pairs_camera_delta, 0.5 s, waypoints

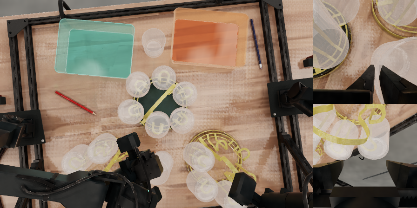R 225 254 564, -37 34 86, 80 59 11, 78. L -12 160 641, 50 -15 85, 38 92 -6, 5. Camera 799, 1 -4 -100

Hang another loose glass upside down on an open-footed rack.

R: position x=-39 y=-77 z=-48 rotation rx=-18.0 ry=-24.6 rz=+13.2 grip=+1 | L: position x=-4 y=-33 z=-68 rotation rx=+7.0 ry=+28.5 rz=+3.3 grip=-5
